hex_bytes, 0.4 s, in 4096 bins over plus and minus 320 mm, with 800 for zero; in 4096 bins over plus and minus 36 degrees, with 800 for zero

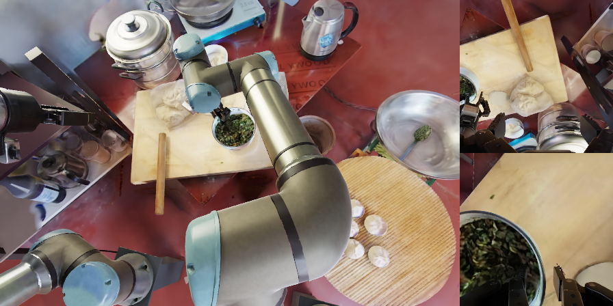R -124 748 433, 9 99 -8, -74 12 66, 35. L -407 442 286, 9 88 46, -97 -2 22, 87. Camera 852, -11 92 37, 99 12 0

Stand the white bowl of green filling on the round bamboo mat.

7FF7FE80B800800800FFF800800800800800800005
